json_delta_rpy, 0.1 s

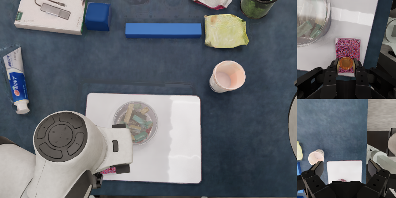R 328 -251 306, -2 -1 -100, -100 -1 2, 85. L 258 108 43, 0 1 -100, -99 -17 0, 27. Camera 192 -13 781, 28 2 -96, 6 -100 0

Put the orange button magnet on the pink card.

{"left": {"position": {"x": -0.7, "y": -1.4, "z": -1.8}, "grip": 0.00}}
